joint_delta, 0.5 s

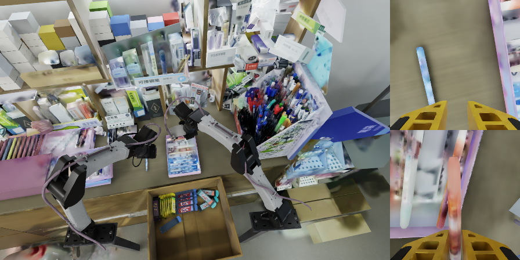R joints 42 143 136 -61 5 -70, 437 -31 100, 33 19 -92, 87 31 38, 9. L joints -39 107 75 -37 -8 -32, 342 151 78, 36 -11 -93, -12 -99 7, 17. Camera -144 -43 997, 55 -3 -83, -7 -100 -1

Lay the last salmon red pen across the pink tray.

R554565525530557699492 L519465459521472408501
